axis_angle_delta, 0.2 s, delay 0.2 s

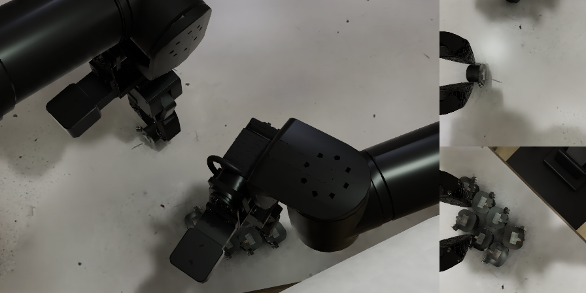R 299 -13 25, -1 -1 -100, 70 71 -1, 42. L 457 92 29, -11 3 -99, 83 55 -7, 27. Camera 149 51 827, 31 -6 -95, -19 -98 0

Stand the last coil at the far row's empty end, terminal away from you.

right position: 0.0 -0.1 2.2; rotation: -0.56 -0.77 0.30 0.1; gripper: 4.1
left position: -0.9 -1.1 6.0; rotation: 0.12 0.11 0.99 17.9; gripper: 1.6
